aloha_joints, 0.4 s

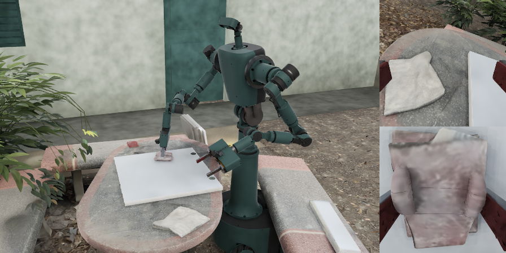R joints 150 -101 20 58 35 -88 -95, 427 -112 63, 10 -3 -99, -39 -92 -1, 59. L joints -62 -97 105 -140 22 36 -25, 391 427 217, 92 1 -39, 13 -95 27, 86. Camera 912 1682 902, -32 -88 -34, -94 34 0
[-1.081, -1.690, 1.830, -2.451, 0.392, 0.625, -0.444, 1.00, 2.614, -1.767, 0.350, 1.014, 0.610, -1.531, -1.651, 0.69]

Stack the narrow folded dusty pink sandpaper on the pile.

[-1.081, -1.690, 1.830, -2.451, 0.392, 0.625, -0.444, 1.00, 2.588, -1.793, 0.394, 0.980, 0.557, -1.530, -1.684, 0.62]
